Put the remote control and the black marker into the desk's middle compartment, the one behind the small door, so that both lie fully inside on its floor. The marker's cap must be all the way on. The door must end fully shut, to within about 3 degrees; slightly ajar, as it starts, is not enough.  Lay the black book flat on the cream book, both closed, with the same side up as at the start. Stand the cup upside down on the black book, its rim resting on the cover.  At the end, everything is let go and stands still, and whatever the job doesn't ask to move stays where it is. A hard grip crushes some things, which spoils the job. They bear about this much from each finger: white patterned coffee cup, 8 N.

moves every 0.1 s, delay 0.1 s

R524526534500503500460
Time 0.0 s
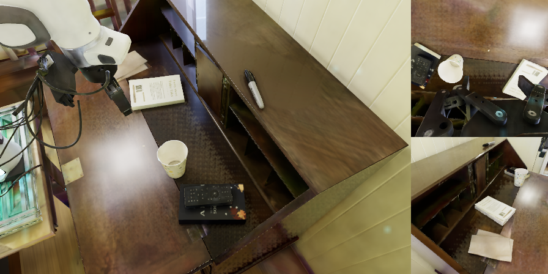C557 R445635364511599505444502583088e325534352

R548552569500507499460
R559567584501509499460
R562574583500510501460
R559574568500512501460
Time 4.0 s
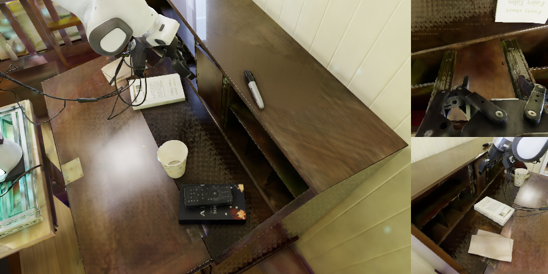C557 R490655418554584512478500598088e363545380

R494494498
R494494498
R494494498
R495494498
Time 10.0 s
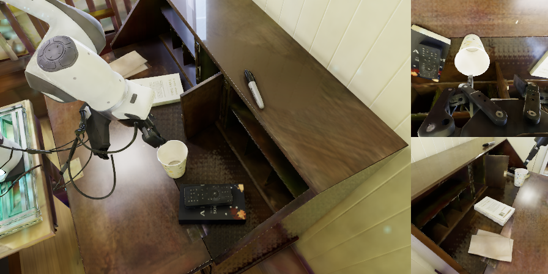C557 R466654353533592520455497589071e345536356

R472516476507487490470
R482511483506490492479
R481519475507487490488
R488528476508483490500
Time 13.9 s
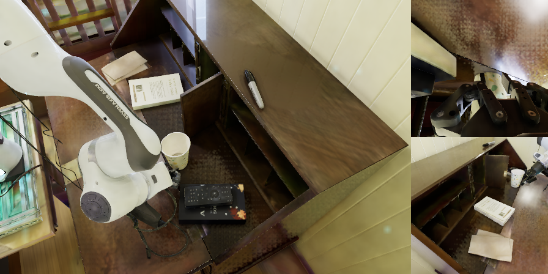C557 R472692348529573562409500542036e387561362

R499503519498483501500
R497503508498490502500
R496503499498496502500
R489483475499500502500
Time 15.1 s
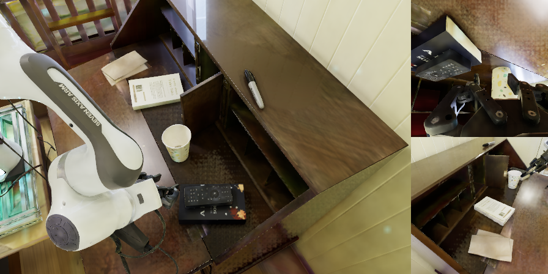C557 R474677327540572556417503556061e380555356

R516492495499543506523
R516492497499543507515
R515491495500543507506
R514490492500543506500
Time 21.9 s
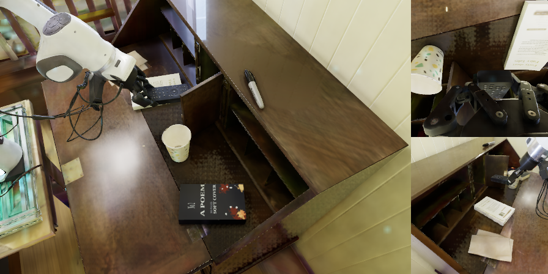C557 R461667398550586514477497597059e352539369

R576559538500510484490
R562549531500508487490
R548540523500506490490
R532527513500504494490
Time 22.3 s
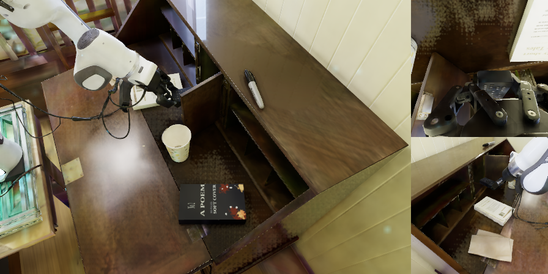C557 R478680408561578510484499599059e371552383

R520515506500503496490
R512508504500502498490
R507506503
R504507504
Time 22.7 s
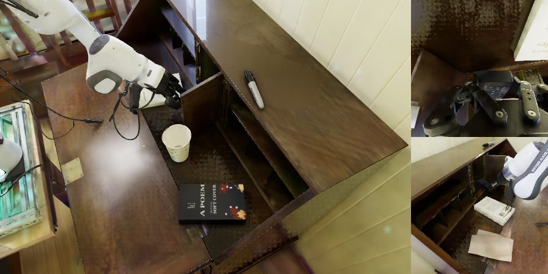C557 R484683409564576509486500599059e377558388

R502508504
R501509504
R501508503
R502505501
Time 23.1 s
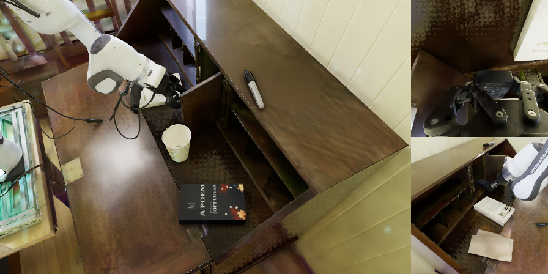C557 R484684410564576509487500599059e377559389

R502502499
R502499499
R501498499
R500498500
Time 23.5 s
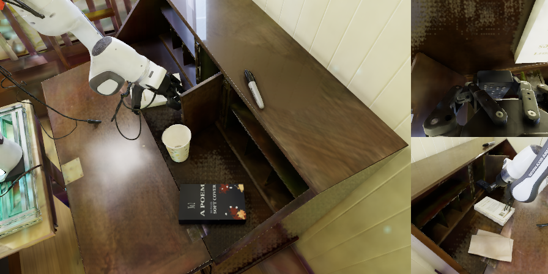C557 R485685410565576508487500599059e378560390

R499498500
R498499500
R498499500
R498499500
R498499500
R498499500
R523507503
R547514506500501500490
R556518508
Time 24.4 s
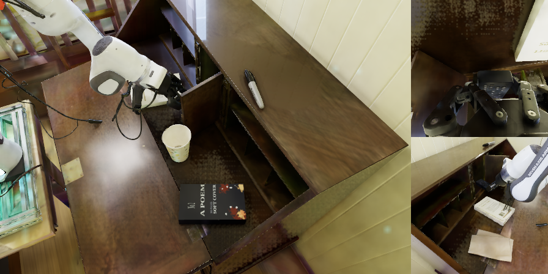C557 R487685410565575508487500599059e378561391

R557523508
R546523507
R536520506
R527516505
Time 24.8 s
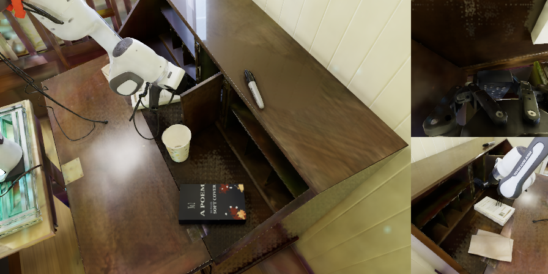C557 R500688411566575507489500599059e384568392

R522513505
R513509504
R505507503
R501507502500499502514
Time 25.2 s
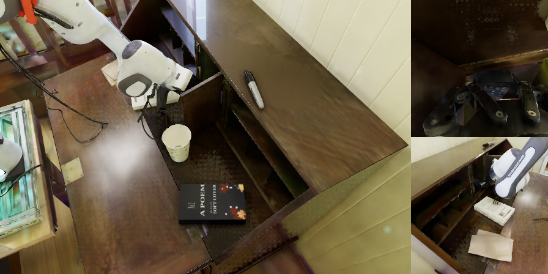C557 R506689412566574507489500599059e387572393

R500507502500499502513
R500507502500499502513
R500507502500499502506
R500507501
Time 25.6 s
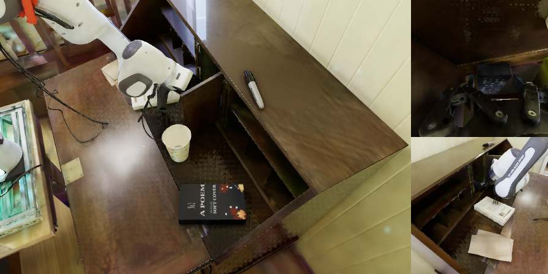C557 R506689412567574507489500599072e387572393

R500507501
R500507501
R501506500
R501505501
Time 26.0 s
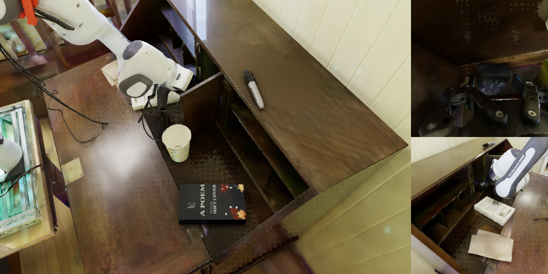C557 R505690412566575508488500599071e387572392

R501503501
hold
R479504498
R458506495
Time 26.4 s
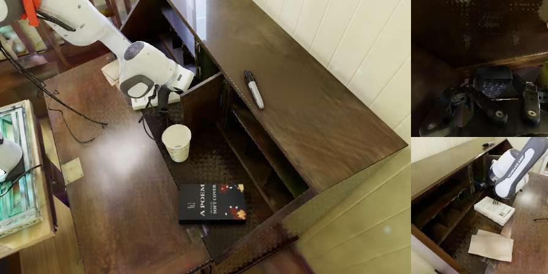C557 R506691413565576508488500599071e388573392

R452506493
R451502492
R468494494
R482491495
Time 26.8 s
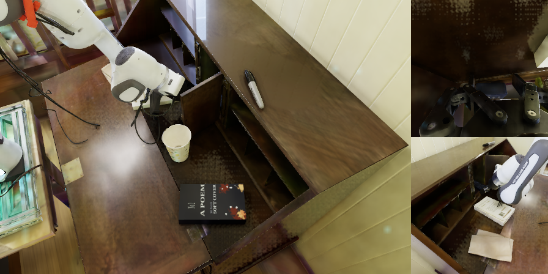C557 R497696412565576508487500599072e387572393

R491486495500501500460
R494485493500501500460
R494485491500501500460
R494486490500501500460
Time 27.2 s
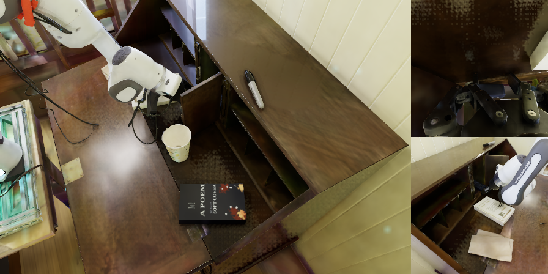C557 R496695412565575508487500599054e386571392

R496487490499501500460
R498488491499500501460
R507490495499501500469
R517491498500501500478
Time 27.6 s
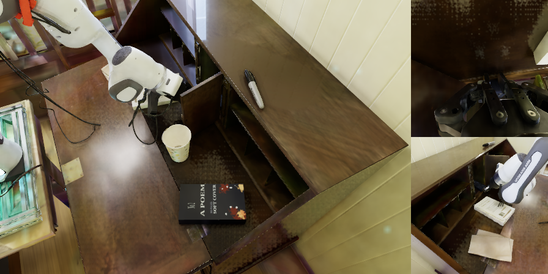C557 R497694411566575508488500599018e386571392

R524491499500502498487
R527492499500504496500
R528496498500505495500
R528499499500506494500
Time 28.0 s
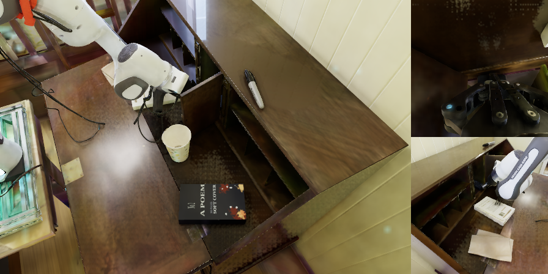C557 R503691411567574508490499599000e387572392

R527500501500507494500
R527500502500507494500
R524499502500506494500
R521499502500506495500
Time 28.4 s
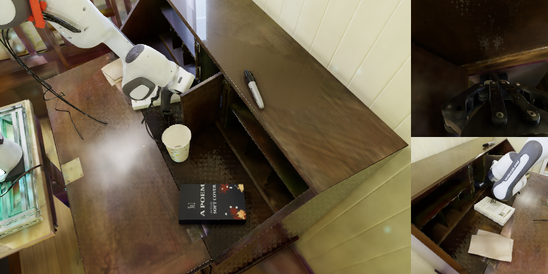C557 R510691411570571505495498600000e389577395

R512498499500504497500
R504498498
R480487492
R460475486500502500500
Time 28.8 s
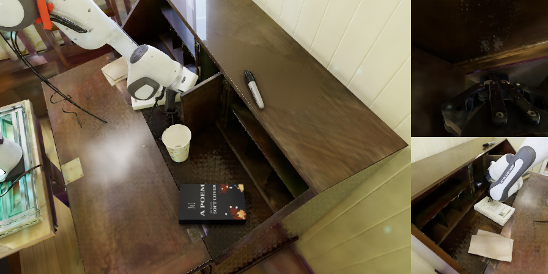C557 R513692412572570504497498600000e389579398

R448464485503502505500
R440456486506503510500
R437443492513505521540
R435436497519506530540
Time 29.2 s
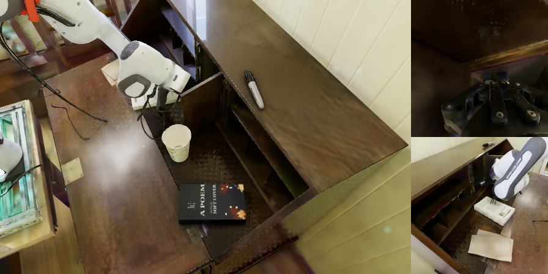C557 R506687410569572504499495600002e385571394

R436430498522507534540
R438427497522507533533e441430436
R445429493518510528525
R453435492513513524516
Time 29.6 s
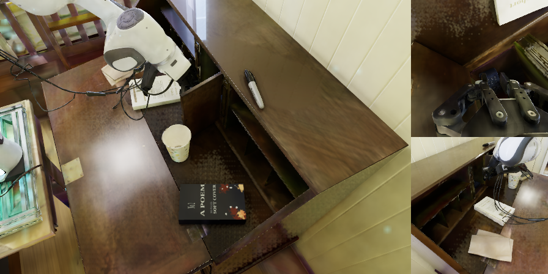C557 R494669410544589516511477597034e373552380

R468439489506517518507
R481441488500520514500
R499438484493524509500
R512435481489527506500
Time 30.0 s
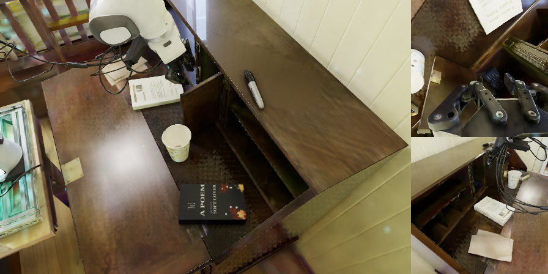C557 R487649405529594515532475592045e362543372

R525434479484530502500
R535435477481532499500
R544443478481532496500
R553453481481532493500
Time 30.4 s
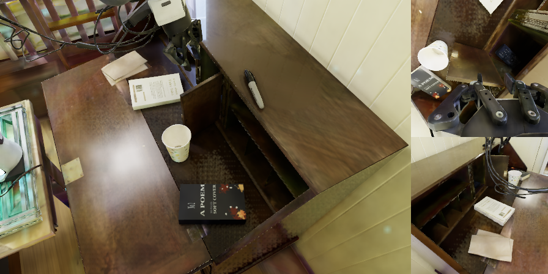C557 R493629397528595491558490581045e361543373

R561468483481530490500
R567478486481529488500
R574489488481528485500
R578494490481527482500
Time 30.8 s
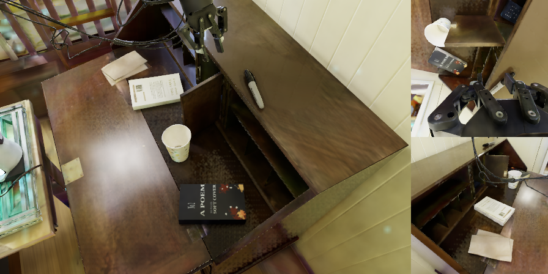C557 R507616388530589465580496560045e371551380

R566500496484519484500
R553504503487512487500
R533503509492506492500
R519499509496503495500
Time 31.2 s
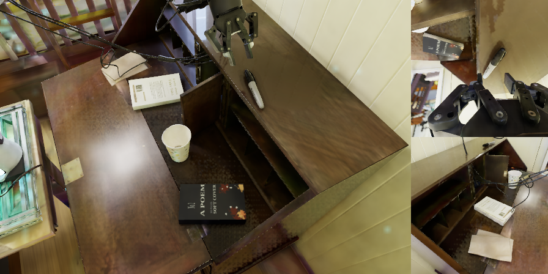C557 R524617383533577446590492543045e386567388

R510495508
R505494507
R502496507
R501499507
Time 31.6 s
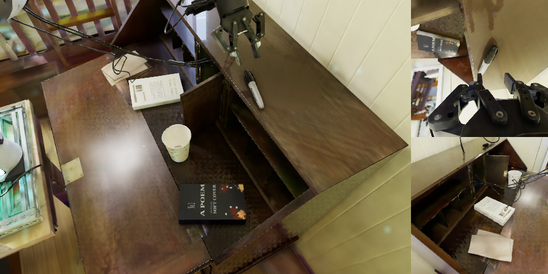C557 R528616384534575443591489540045e389573390

R500501507
R499503506
R499503505
R498502503
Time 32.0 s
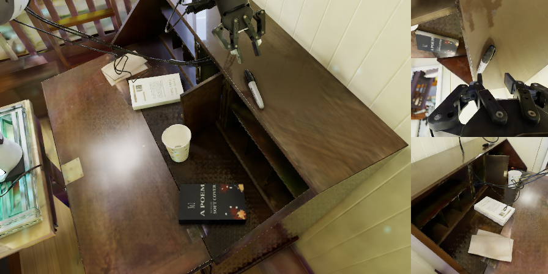C557 R528616385535574443591489541045e390574390

R499501502
hold
hold
hold
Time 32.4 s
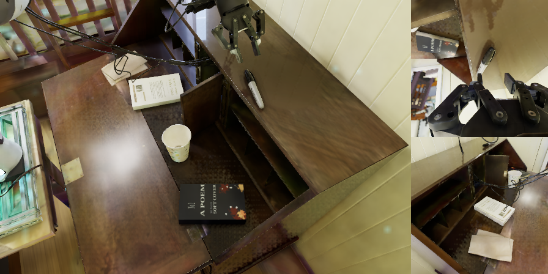C557 R528616386535575443591489541045e390574391

hold
hold
hold
R503520496
R506540493
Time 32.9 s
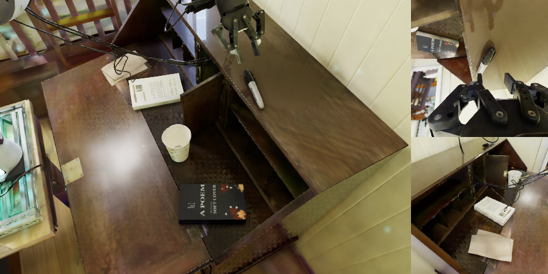C557 R528616386534575443590490541045e390575391

R507545491
R509543491
R508531493
R506520496
